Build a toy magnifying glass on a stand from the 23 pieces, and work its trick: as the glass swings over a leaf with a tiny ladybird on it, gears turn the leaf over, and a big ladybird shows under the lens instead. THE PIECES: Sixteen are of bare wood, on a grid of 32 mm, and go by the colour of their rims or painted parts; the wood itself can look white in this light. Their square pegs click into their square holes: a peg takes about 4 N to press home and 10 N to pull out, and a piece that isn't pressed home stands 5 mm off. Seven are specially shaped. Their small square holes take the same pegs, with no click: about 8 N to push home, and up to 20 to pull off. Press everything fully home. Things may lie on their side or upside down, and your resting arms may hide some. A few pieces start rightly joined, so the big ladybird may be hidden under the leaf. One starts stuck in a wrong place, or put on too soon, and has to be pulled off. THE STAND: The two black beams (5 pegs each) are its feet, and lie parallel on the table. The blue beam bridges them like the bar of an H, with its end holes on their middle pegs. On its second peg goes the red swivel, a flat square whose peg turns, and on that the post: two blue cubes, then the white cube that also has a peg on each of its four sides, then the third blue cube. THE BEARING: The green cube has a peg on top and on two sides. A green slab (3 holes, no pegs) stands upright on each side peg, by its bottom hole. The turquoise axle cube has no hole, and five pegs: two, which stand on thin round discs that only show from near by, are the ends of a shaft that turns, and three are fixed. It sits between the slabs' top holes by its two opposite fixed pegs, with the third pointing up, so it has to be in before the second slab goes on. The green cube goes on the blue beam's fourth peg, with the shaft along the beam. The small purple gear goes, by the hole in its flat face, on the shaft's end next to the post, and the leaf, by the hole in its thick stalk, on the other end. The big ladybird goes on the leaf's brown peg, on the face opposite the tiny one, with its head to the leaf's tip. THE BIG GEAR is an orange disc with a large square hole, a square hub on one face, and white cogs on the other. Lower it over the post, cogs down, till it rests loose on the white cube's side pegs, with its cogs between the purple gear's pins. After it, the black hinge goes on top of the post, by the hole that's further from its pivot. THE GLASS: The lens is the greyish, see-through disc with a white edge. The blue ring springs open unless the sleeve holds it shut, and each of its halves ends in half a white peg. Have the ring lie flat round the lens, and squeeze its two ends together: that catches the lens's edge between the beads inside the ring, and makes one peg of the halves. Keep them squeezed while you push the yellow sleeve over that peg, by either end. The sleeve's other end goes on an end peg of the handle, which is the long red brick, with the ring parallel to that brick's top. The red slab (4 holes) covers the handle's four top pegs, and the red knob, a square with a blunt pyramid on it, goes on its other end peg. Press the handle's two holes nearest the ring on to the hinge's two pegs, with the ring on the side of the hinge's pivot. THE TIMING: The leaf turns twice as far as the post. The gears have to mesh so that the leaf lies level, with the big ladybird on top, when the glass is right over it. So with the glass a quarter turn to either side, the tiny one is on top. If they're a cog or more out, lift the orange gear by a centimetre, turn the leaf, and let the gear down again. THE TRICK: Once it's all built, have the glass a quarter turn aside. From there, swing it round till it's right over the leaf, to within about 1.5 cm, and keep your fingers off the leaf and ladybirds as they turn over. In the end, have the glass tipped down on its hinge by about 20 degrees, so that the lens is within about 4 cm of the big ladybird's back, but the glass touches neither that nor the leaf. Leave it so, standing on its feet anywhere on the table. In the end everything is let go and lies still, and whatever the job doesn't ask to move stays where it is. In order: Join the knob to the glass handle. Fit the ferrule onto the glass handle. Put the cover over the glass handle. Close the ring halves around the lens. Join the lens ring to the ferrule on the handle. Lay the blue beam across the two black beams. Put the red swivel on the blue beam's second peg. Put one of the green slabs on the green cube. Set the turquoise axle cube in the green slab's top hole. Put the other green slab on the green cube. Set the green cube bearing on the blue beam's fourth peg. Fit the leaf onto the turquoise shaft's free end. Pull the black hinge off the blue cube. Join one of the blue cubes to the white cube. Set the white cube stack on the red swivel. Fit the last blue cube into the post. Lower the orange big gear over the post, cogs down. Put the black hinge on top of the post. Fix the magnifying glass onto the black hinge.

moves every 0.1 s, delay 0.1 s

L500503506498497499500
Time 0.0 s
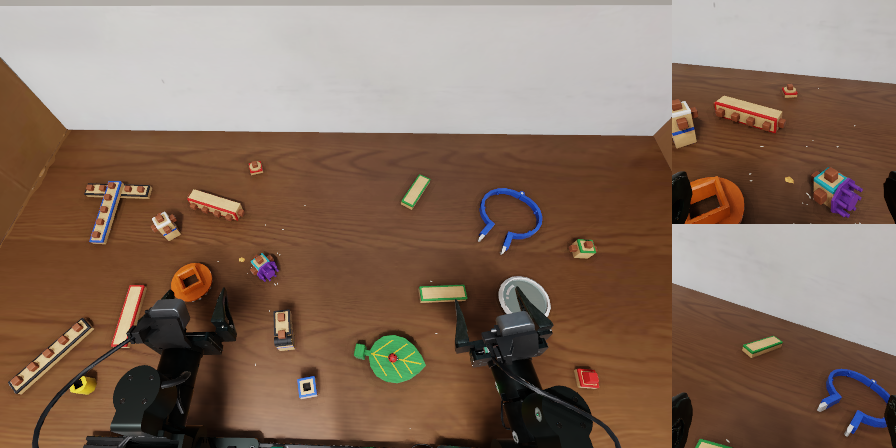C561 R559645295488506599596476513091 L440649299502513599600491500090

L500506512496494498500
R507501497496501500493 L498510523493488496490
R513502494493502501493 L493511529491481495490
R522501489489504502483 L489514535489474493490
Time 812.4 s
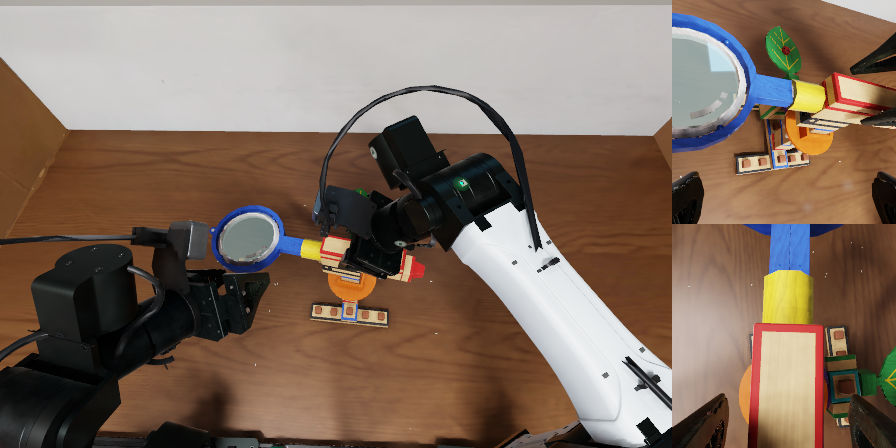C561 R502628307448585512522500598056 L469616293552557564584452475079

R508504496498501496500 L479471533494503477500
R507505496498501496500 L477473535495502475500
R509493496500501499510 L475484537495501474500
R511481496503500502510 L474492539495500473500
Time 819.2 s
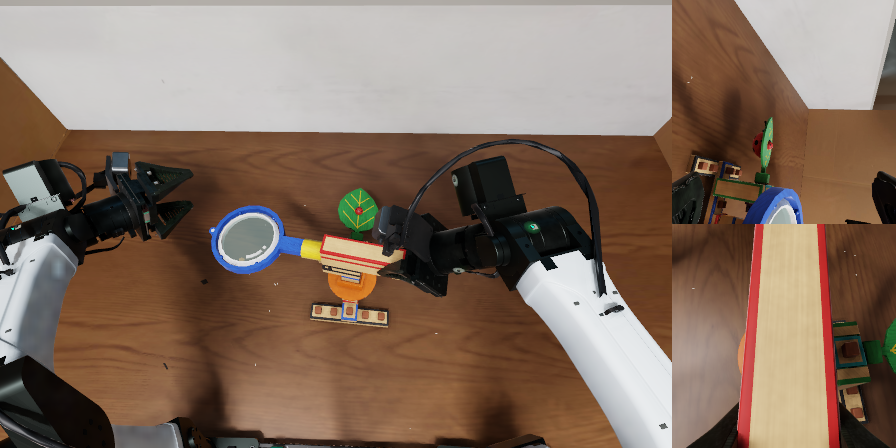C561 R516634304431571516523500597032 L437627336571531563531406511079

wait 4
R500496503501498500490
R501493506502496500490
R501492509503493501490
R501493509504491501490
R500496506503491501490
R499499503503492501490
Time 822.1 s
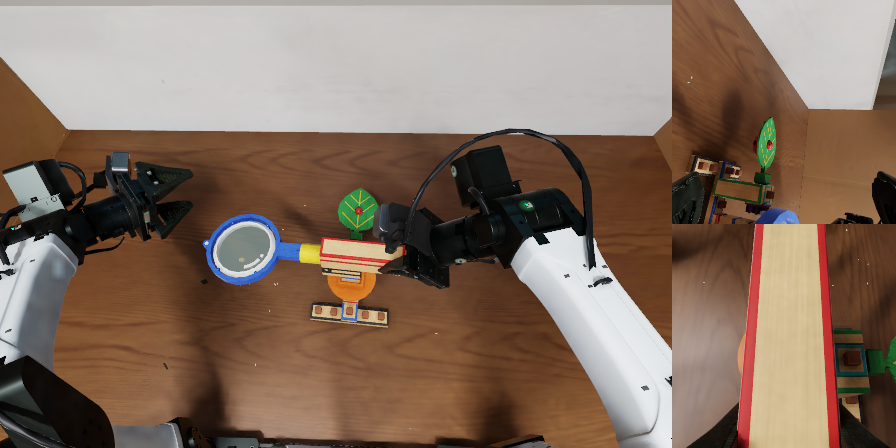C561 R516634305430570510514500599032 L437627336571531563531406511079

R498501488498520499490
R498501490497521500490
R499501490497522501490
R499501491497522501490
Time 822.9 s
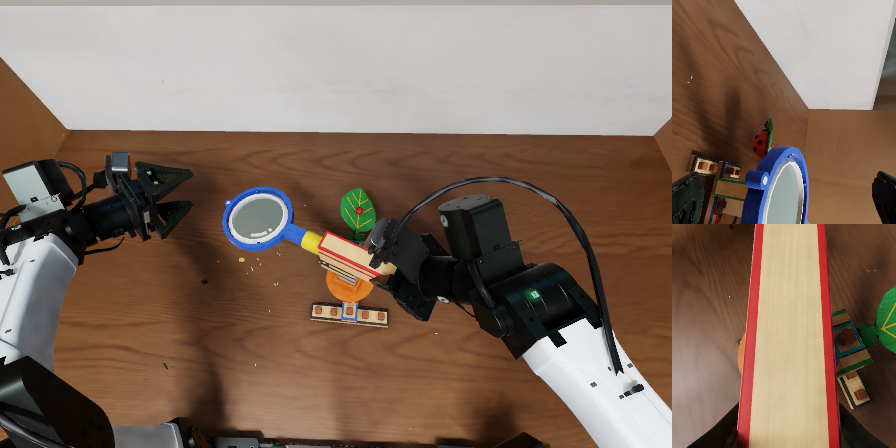C561 R514634300439571535547498588032 L437627336571531563531406511079

R498502492497523502490
R498502492497523502490
R499502492498524503490
R499503493498524503490
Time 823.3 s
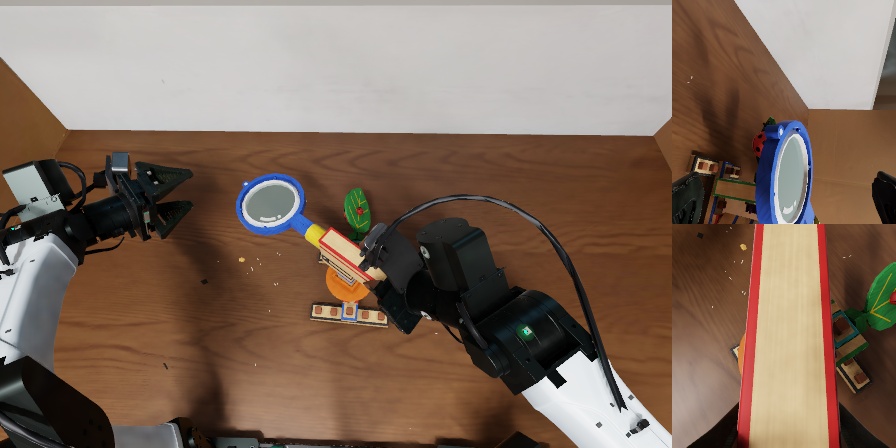C561 R512634299449571548566497575032 L437627336571531563531406511079

R499503493498524504490
R499503494498524504490
R497502496498524504490
R496501497498524503490
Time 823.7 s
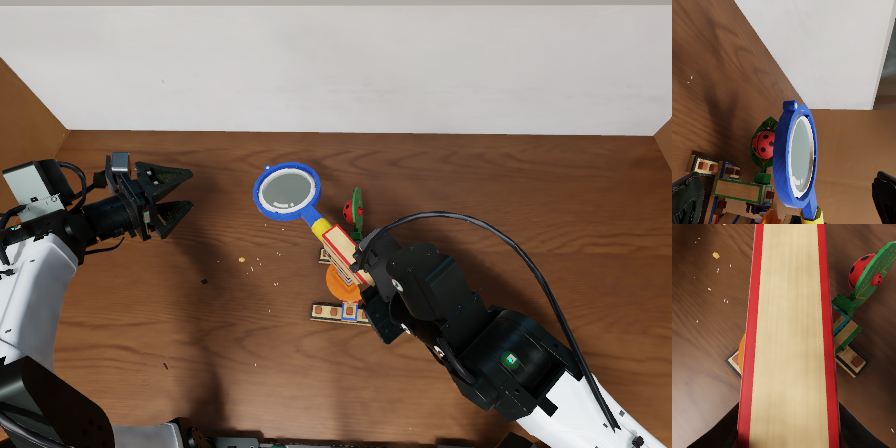C561 R511634297458571556579497562032 L437627336571531563531406511079

R495501498498524503490
R494500498498524503490
R495499498499523504490
R495499498499523504490
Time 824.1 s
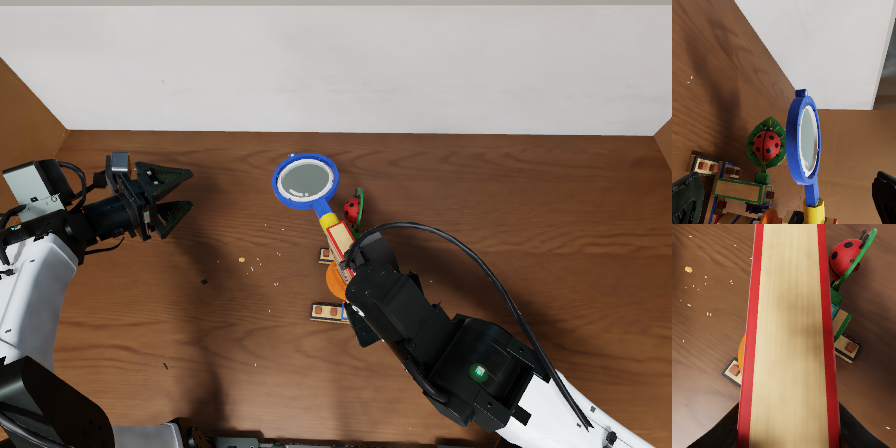C561 R508634297473571565591497541032 L437627336571531563531406511079

R495500497500523504490
R494500498500523504490
R494500498500523504490
R494500498501523504490
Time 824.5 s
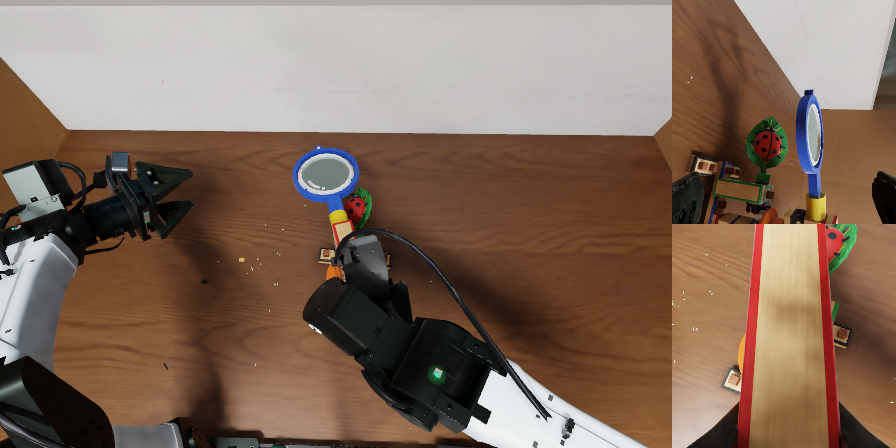C561 R506634296487572569598498521032 L437627336571531563531406511079

R494500498501522504490
R494500499501522504490
R495501500501519504490
R497501501502516504490
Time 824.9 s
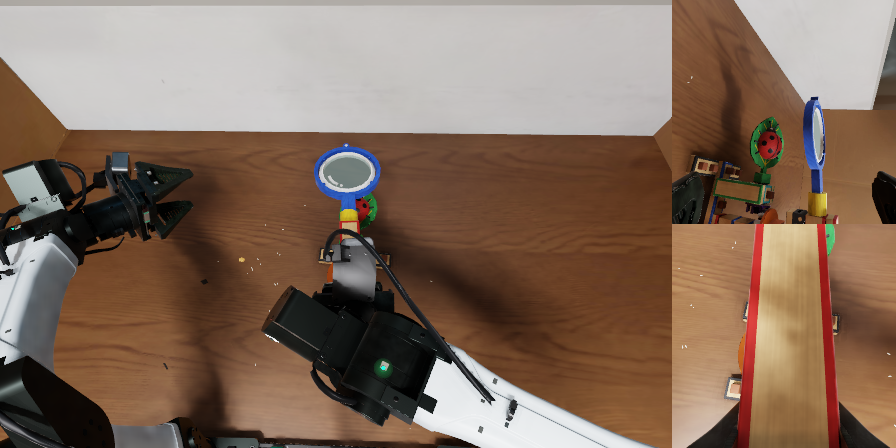C561 R504633296502572569600498499032 L437627336571531563531406511079

R498501500501510504490
R499501499501505503490
R499501499501503502490
hold
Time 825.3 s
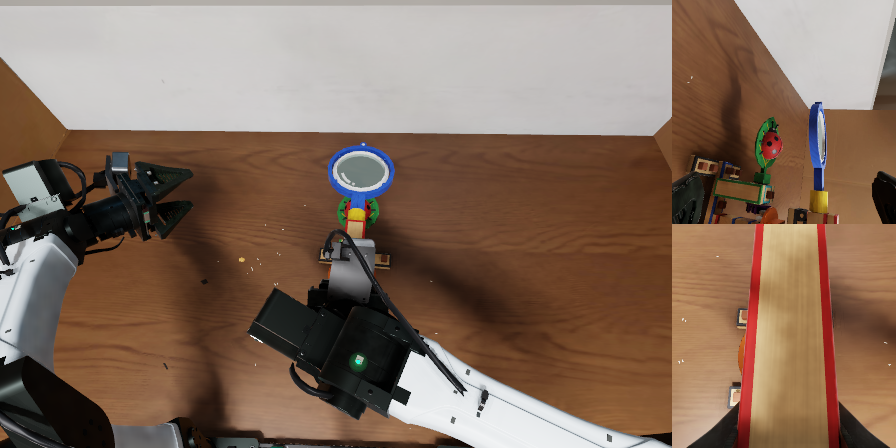C561 R504634296507572569599500490032 L437627336571531563531406511079

hold
hold
R498501499
hold
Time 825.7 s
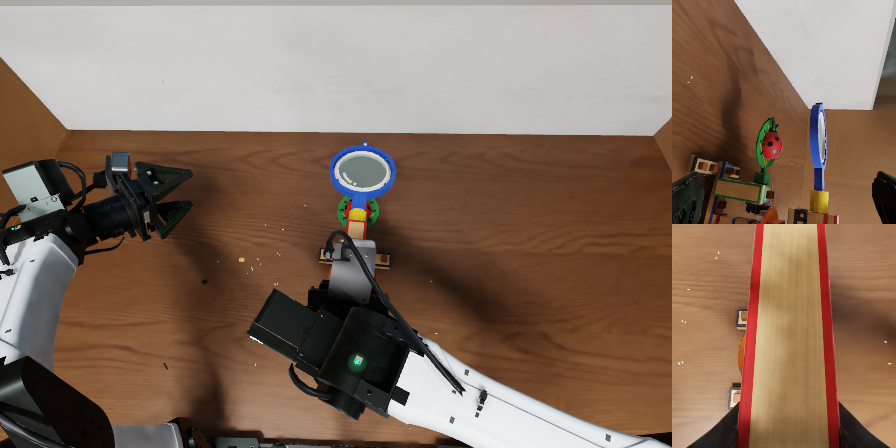C561 R504634296508571570599500488032 L437627336571531563531406511079

hold
hold
R501498501497500501490
R502495503493501500490
R501492503490500501490
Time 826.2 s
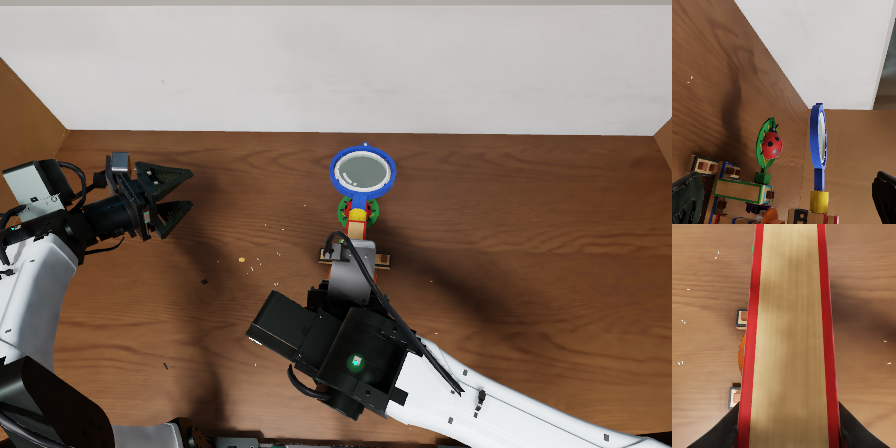C561 R504633296508572569599500488032 L437627336571531563531406511079

R501492504488500502490
R502491504487500502490
R501491504487499502490
R501492504487498501490
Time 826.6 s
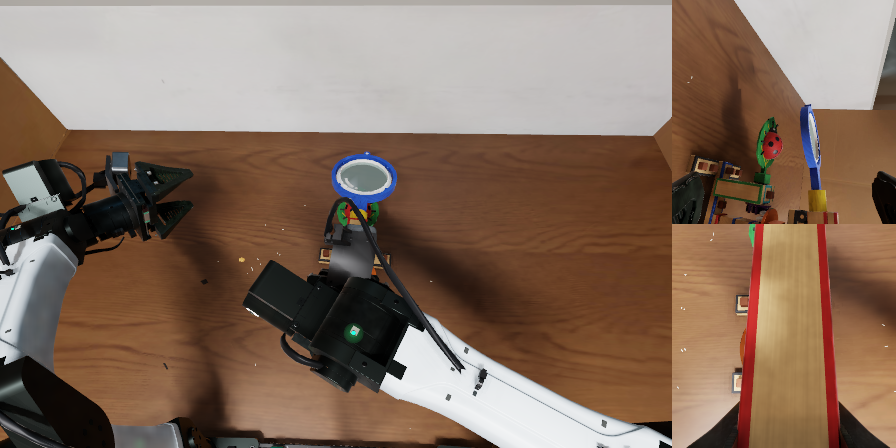C561 R504631297508580559599500486032 L437627336571531563531406511079

R501492504487497501490
R501492505487497501490
R501492505487497501490
R500493503489497501490
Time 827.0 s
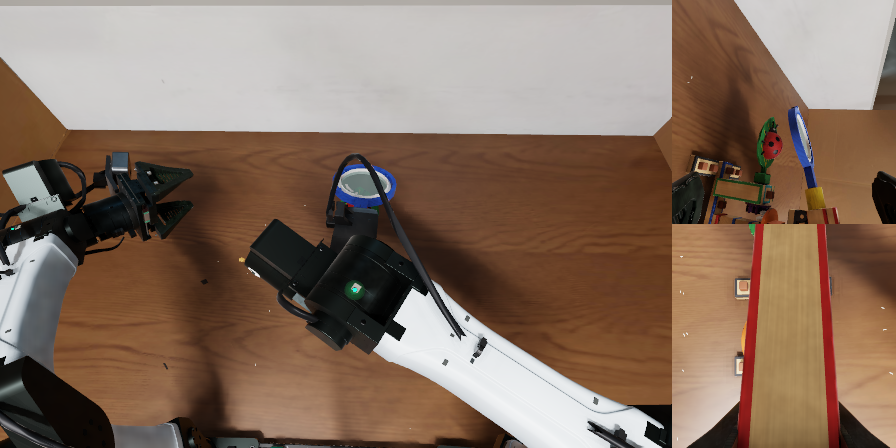C561 R504628298507588548599500486032 L437627336571531563531406511079

R500494502490496501490
R500496501493496501490
R500498500496496501490
R500499499498497500490
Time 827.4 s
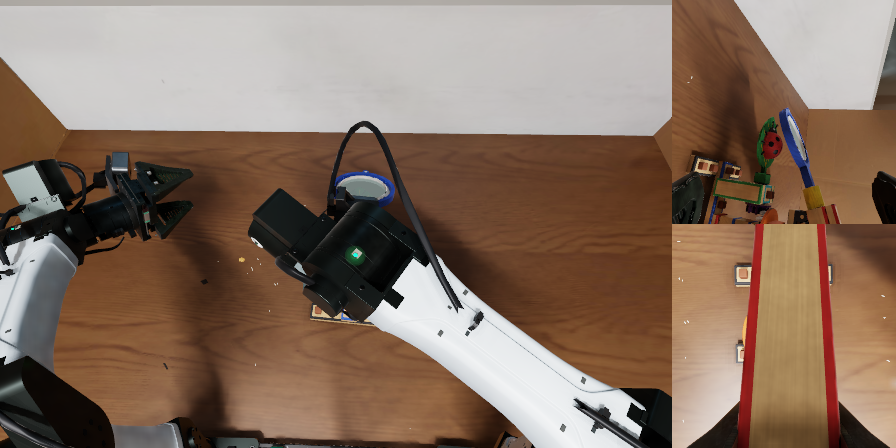C561 R504626299506591540599500486032 L437627336571531563531406511079

R501499499498497500490
R501499500498497500490
R501499500498497500540
R501499500498498500540
R500498501499498501540
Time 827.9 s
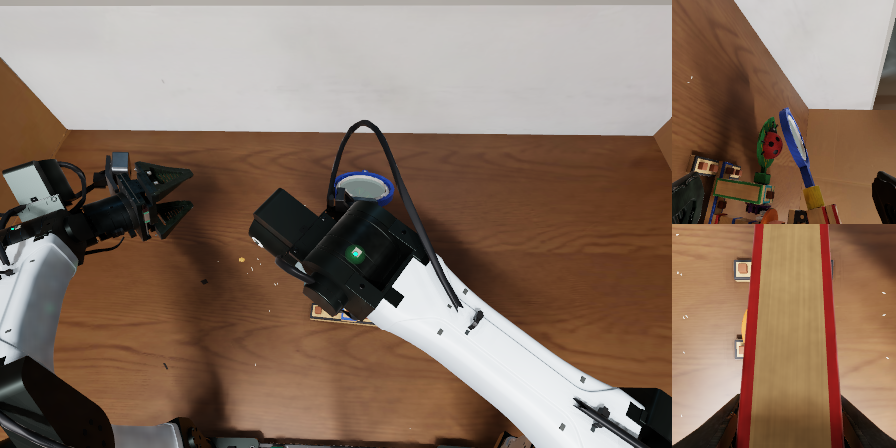C561 R504627298506593538599499487054 L437627336571531563531406511079

R500495504502499501511
R501493504503499501505
R502493505503499501500
R501493505503499501500
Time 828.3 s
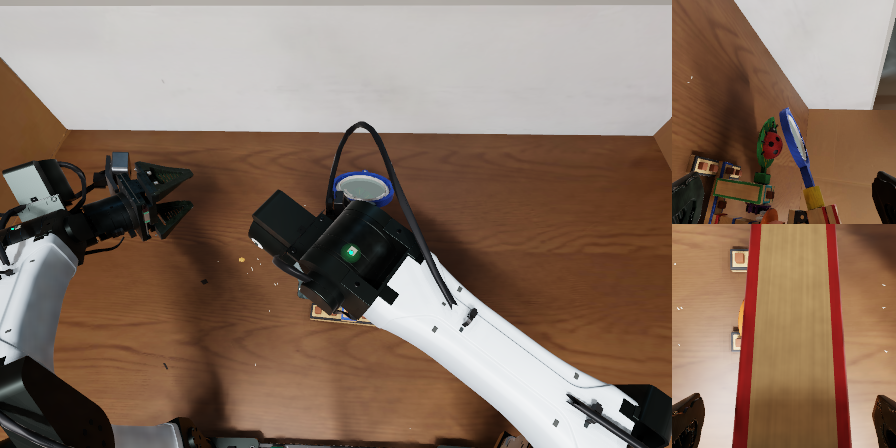C561 R504628297506593536599498488079 L437627336571531563531406511079

R501493504503499501500
R501493505503499501500
R502493505503499501500
R502493505503499501500
R501493505503499501500
R501493505503499501500
R501493505503499501500
R501493505503499501500
R501493505503499501500
R501493504503499501500
R502494504
R502494504
R502494504
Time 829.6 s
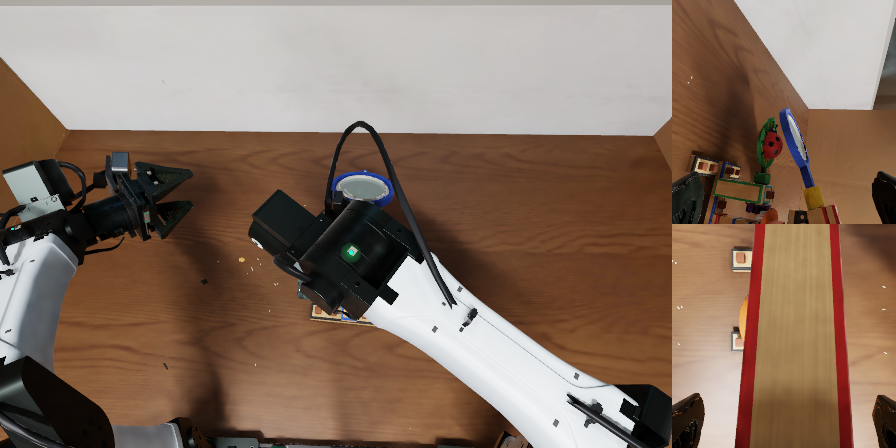C561 R504628298506593536599498489079 L437627336571531563531406511079

R502494503
R502494503
R502494503
R502494503
R502494503
R502494503
R502494502
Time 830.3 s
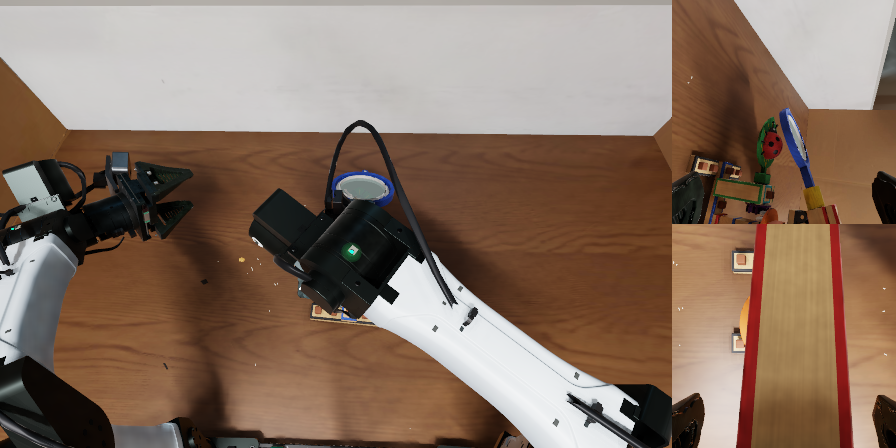C561 R504628298506593536599498489079 L437627336571531563531406511079

R501495501
R501495501
R501495501
R501495501
R501495500
R501495500
R501495500
R501495500
R501495500
R501496500
R501496500
R501496500
R501496499
R501496499
R501496499
R501497499
R501497499
R501497499
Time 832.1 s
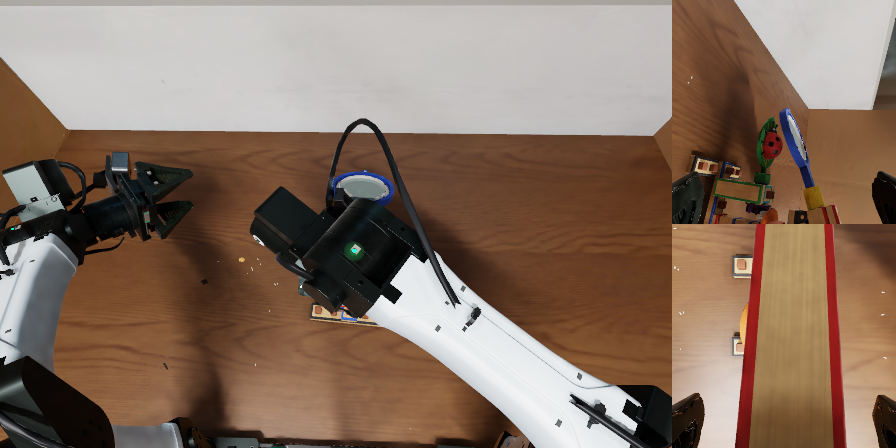C561 R504627299506593537599498489079 L437627336571531563531406511079

R501498500
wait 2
R499492501504500500500
R498485503507499499500
R498474507513499499500
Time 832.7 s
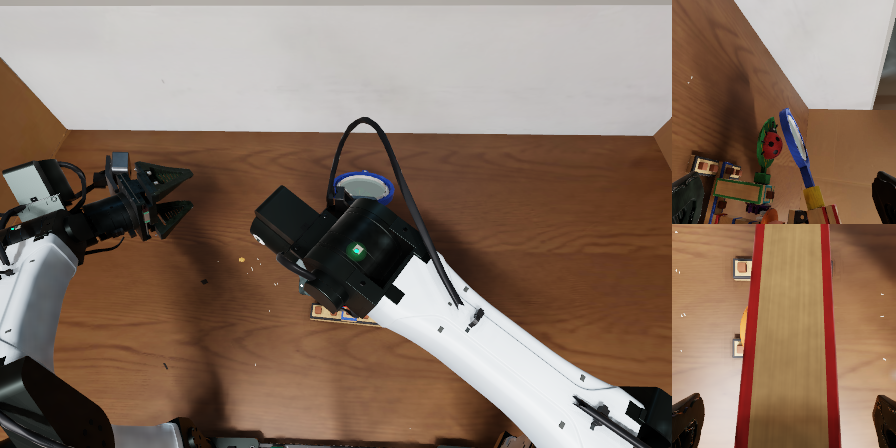C561 R504626299506592539599499488079 L437627336571531563531406511079

R500467510517499498500
R501466509518499497500
R502465510518499496500
R501471509515500497500
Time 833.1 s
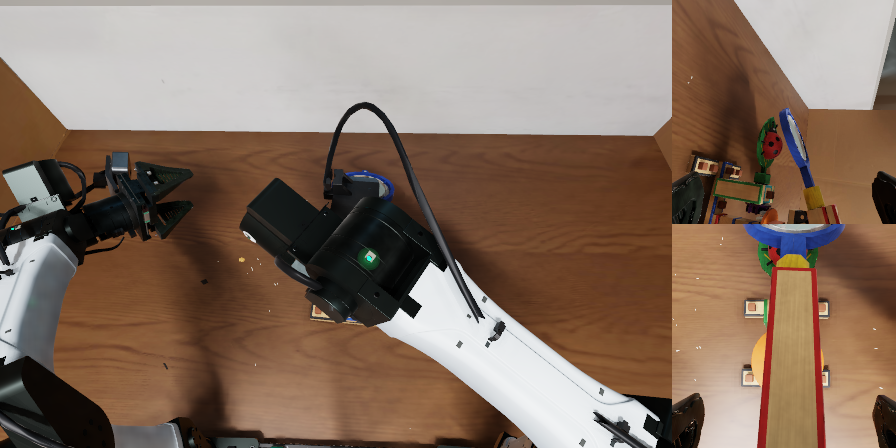C561 R504616303506584554599501489079 L437627336571531563531406511079

R501477507513500497500
R500488503508499497500
R499494501504499498500
R507493503502502498500
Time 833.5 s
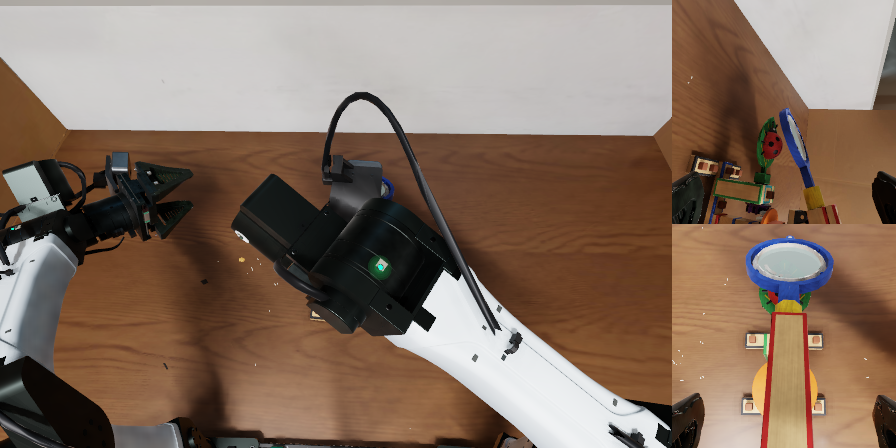C561 R505610306508577563599500488079 L437627336571531563531406511079

R515491506502505498500
R528490513502509498500
R538490520503513498500
R550491523504517498500
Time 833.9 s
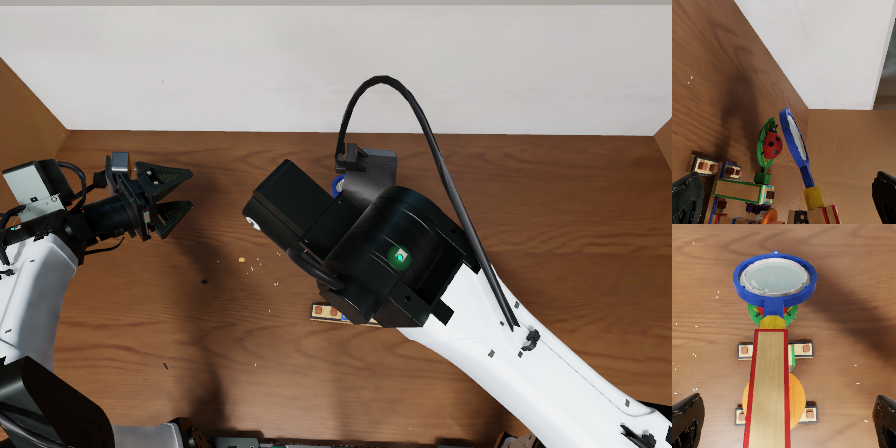C561 R510606308512575565598500482079 L437627336571531563531406511079

R556491523505518498500
R558498522505519498500
R556507523504519497500
R546517520501516495500
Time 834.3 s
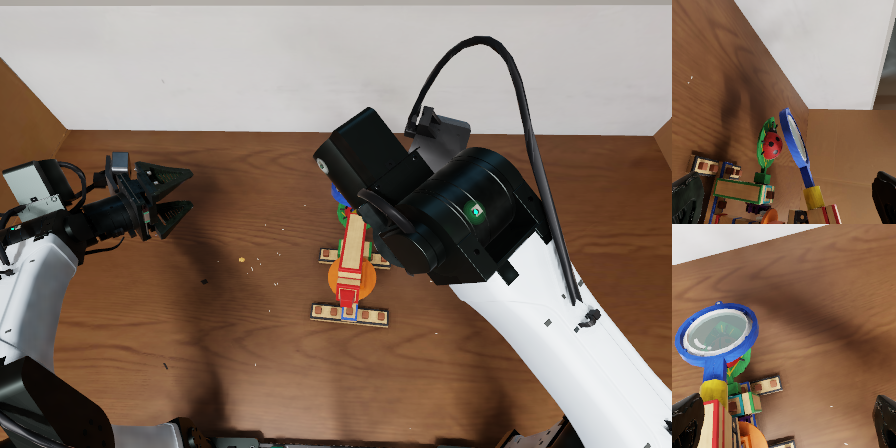C561 R529602317525570566592503462079 L437627336571531563531406511079

R538522517499513495500
R525522513498509495500
R518519510498507496500
R510514505497503497500
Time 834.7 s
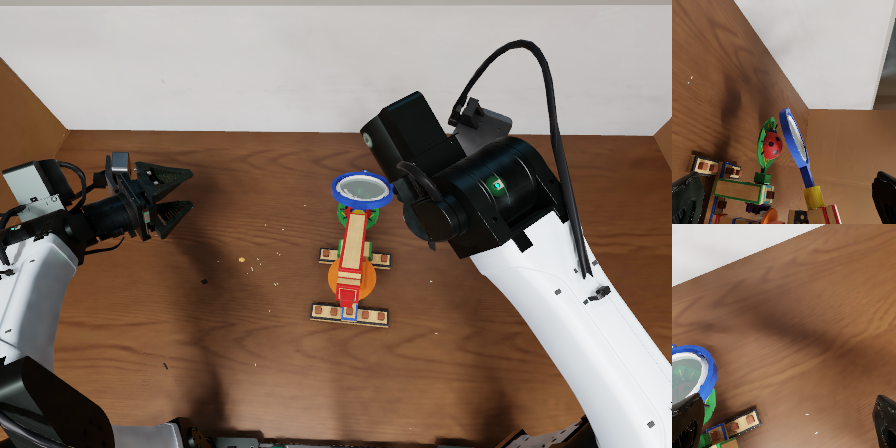C561 R541605323536568564586503449079 L437627336571531563531406511079

R505513501497502497500
R502512500497500497500
R501512499497500497500
R501511499496500497500
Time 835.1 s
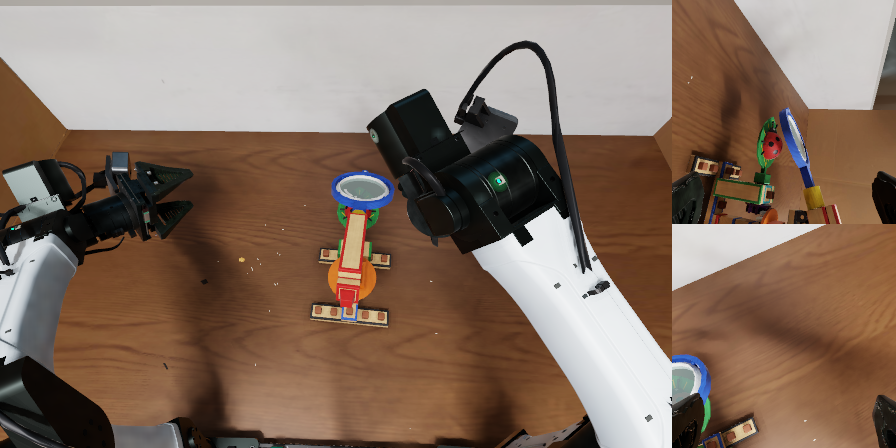C561 R543606324538568563585502447079 L437627336571531563531406511079

R501511499497500497500
R501510499497500497500
R501510498497500497500
R501511498497500498500
R500511498497500498500
R500510498497500498500
R500510499497500498500
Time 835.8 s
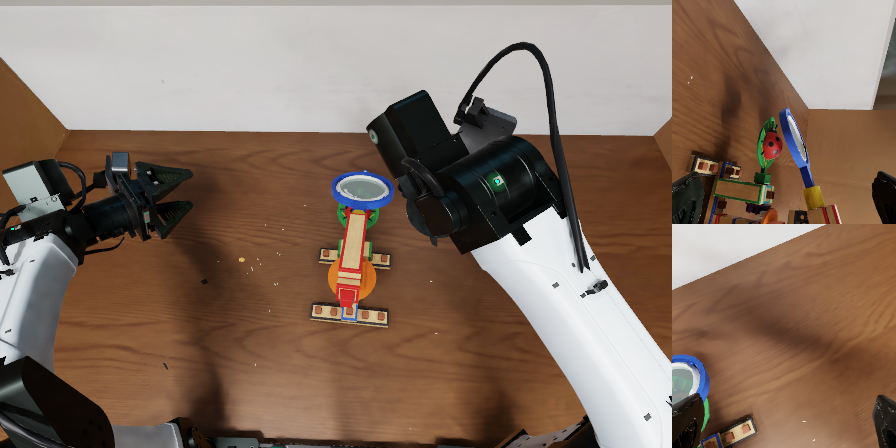C561 R543606324538568563585502447079 L437627336571531563531406511079

R500510499497500498500
R500510498497500498500
R500510499497500498500
R500505499498500499500
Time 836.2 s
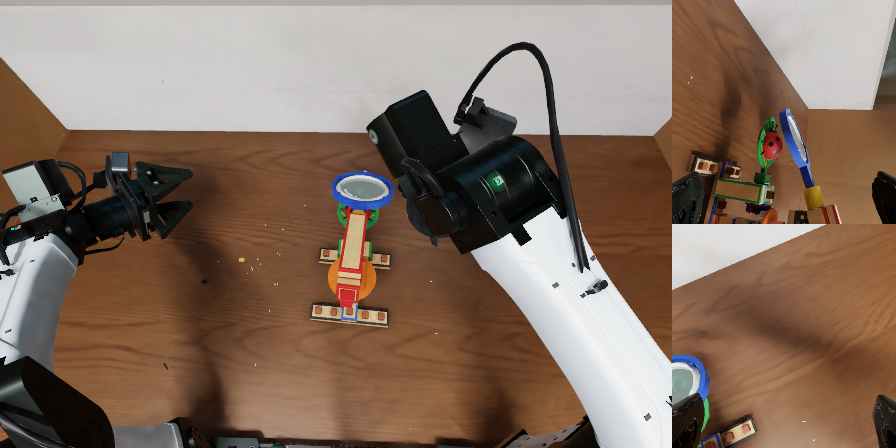C561 R543606324538568563585502447079 L437627336571531563531406511079

R500500499500500500500
hold
hold
hold
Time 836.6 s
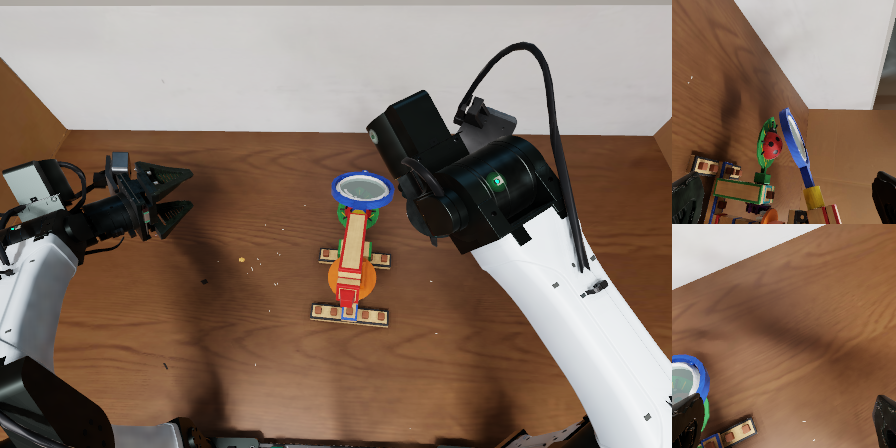C561 R543606324538568563585502447079 L437627336571531563531406511079

hold
hold
hold
hold
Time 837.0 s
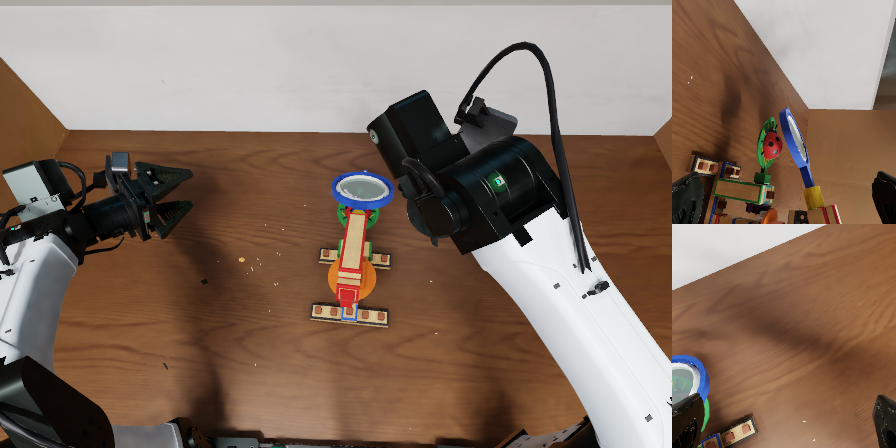C561 R543606324538568563585502447079 L437627336571531563531406511079

done
